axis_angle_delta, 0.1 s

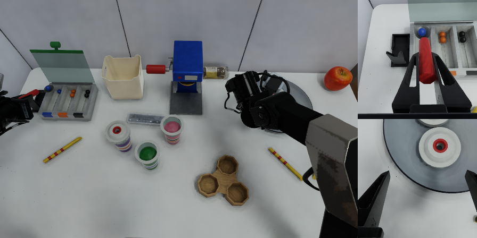R 439 -233 83, 59 -38 -71, -55 -83 -2, 86. L 412 437 142, 86 1 -51, 0 -100 -1, 15. Camera 56 0 656, 50 2 -86, 3 -100 0

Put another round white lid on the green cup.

right position: 0.7 -1.6 -0.2; rotation: 0.01 0.12 -0.99 3.5; gripper: 8.7
left gripper: 0.0
